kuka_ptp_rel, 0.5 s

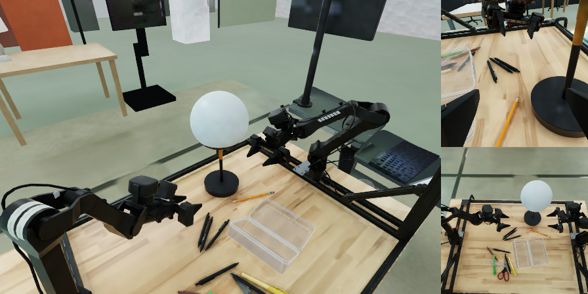R joints -62 54 14 7 -59 -23, 129 -229 143, -1 96 -28, 99 -2 -11, 80. L joints 30 97 32 41 25 -6, 138 67 100, 3 -93 -37, 95 14 -27, 80. Camera -359 339 714, 64 -51 -57, -62 -78 0

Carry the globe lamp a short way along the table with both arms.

R: PTP_REL {A1 -13.75, A2 30.53, A3 7.53, A4 14.47, A5 -12.52, A6 -13.60}
L: PTP_REL {A1 6.33, A2 25.75, A3 19.00, A4 15.08, A5 9.70, A6 10.20}
